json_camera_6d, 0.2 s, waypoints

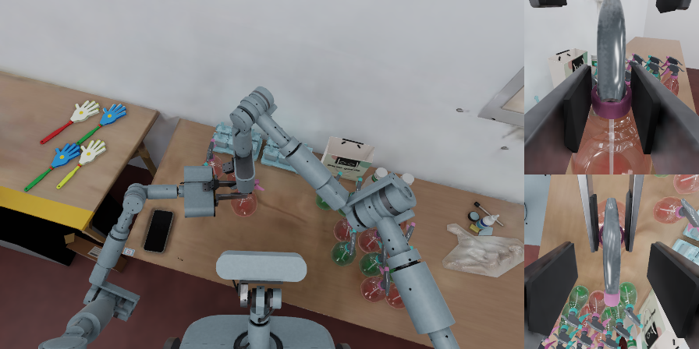R -49 18 1015, -2 44 90, -10 -90 43, 55. L -59 47 1068, 98 -1 22, 11 89 -43, 29. Camera 1336, 2 -44 -90
{"right": {"position": [-0.049, 0.018, 1.015], "rotation": [-0.995, 0.081, -0.059, -0.098, -0.897, 0.432], "gripper": 0.055}, "left": {"position": [-0.059, 0.047, 1.068], "rotation": [0.187, -0.447, -0.875, 0.110, 0.894, -0.434], "gripper": 0.029}}

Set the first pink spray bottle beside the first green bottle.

{"right": {"position": [-0.048, 0.003, 0.983], "rotation": [-0.994, 0.086, -0.064, -0.105, -0.896, 0.432], "gripper": 0.056}, "left": {"position": [-0.059, 0.047, 1.068], "rotation": [0.186, -0.447, -0.875, 0.110, 0.894, -0.434], "gripper": 0.000}}
